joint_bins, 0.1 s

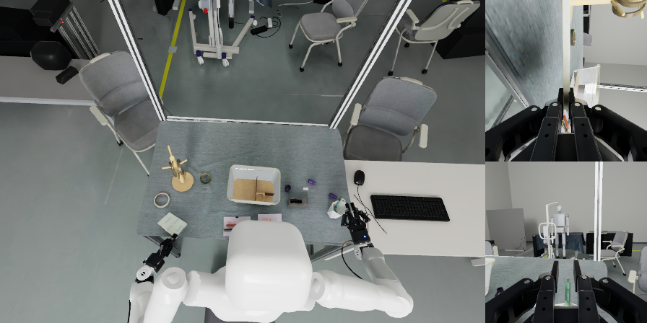R joints 8 -58 33 -71 31 -14 -54, 354 -494 193, 98 18 12, 18 -98 -3, 23. L joints 36 16 17 -88 23 -24 -46, 231 336 64, 86 -46 -23, 20 -11 97, 8. Camera -19 35 1291, 48 -2 -88, 0 -100 2

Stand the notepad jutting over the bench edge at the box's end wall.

128 128 128 128 128 128 128 69 127 128 128 130 128 127 127 0
